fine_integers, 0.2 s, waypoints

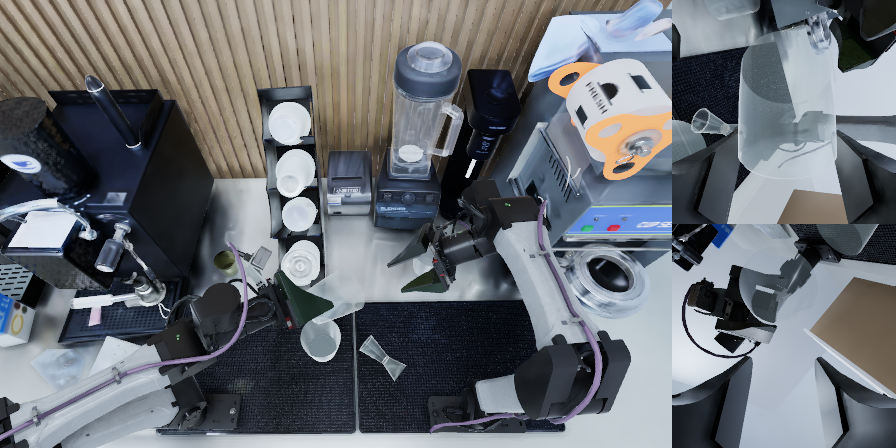R 206 -134 293, -5 83 -56, -63 -45 -63, 51. L 160 23 252, 52 -82 -22, -25 -40 88, 73. Camera -96 -33 920, 55 3 -83, 1 -100 -3
20643,-13431,29283,-20743,7123,4413,5146,16033,2301,25151,18496,1180,7079,7311

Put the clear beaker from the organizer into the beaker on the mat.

20643,-13431,29283,-20743,7123,4413,5200,17422,658,29390,15823,1220,8153,5833
